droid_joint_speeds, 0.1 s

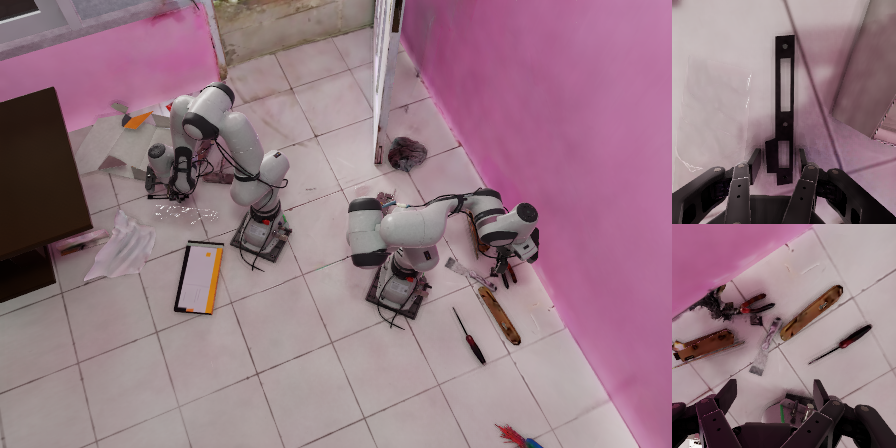R joints -47 -53 -26 -156 -21 105 19, 63 -592 313, -1 0 -100, -98 -21 1, 89. L joints 72 17 19 -152 -25 166 -2, -43 710 14, 0 0 -100, 90 43 0, 48. Camera -909 -379 2214, 41 17 -90, 39 -92 1

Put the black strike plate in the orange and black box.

[0.00, 0.00, 0.00, 0.00, 0.00, 0.00, 0.00, 0.00, 0.02, 0.00, -0.01, 0.00, 0.02, 0.00, -0.01, 0.46]
